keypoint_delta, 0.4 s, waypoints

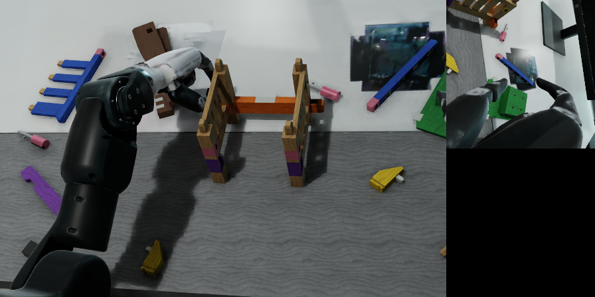R 152 537 493, -35 55 76, 25 -72 64, 35, tips 3 86 173, 5 143 186, -7 91 119, -28 92 121, -46 95 119. L -144 666 635, 49 87 -1, 20 -10 97, 23, tips 14 105 163, 16 153 170, 22 103 108, 41 105 108, 58 110 105. Camera 720, -15 77 62, 98 19 0

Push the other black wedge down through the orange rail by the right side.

R500500500499504497501496503t500500500i500499500 L488487497501499508499501495
